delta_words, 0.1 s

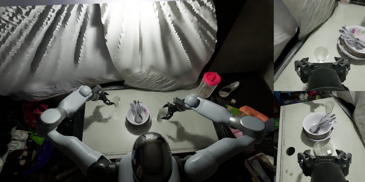R 180 1191 551, -56 82 13, 22 0 98, 95. L -224 1201 684, 49 82 31, 53 0 -84, 99. Camera 1352, -1 84 54, 100 1 0

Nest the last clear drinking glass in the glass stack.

R right 9 up 15 near 2 tipaway 0 open 1 L right 9 down 19 away 5 tipaway 0 open 1
